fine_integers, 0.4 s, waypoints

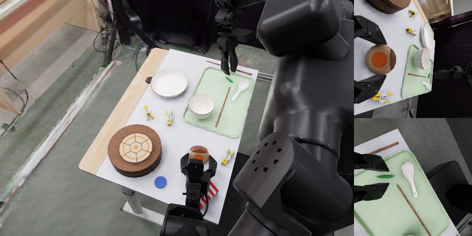R 202 -479 63, -30 18 -94, 53 85 -1, 30. L 203 -1 40, 22 -85 -49, -97 -25 0, 77. Camera 128 427 909, 21 -54 -82, -93 -36 0
20158,-47931,6278,-7701,-26871,-1305,2997,20345,-95,3987,17994,-13918,10568,7707

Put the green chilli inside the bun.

20812,-49590,6001,-7368,-27036,-1330,2926,20344,-98,3989,17994,-13915,10569,7074
